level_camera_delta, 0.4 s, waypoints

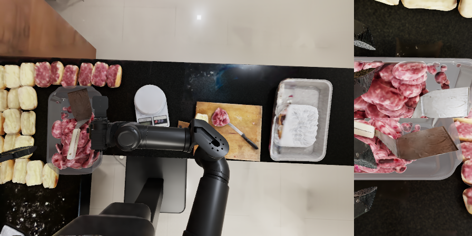R -349 703 2, -44 89 12, 90 44 3, 33. L -654 698 -98, 42 87 25, 90 -44 2, 33. Camera 803, 0 100 5, 100 0 0

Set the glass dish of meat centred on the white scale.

R477549499499500501490 L525554516500501500491
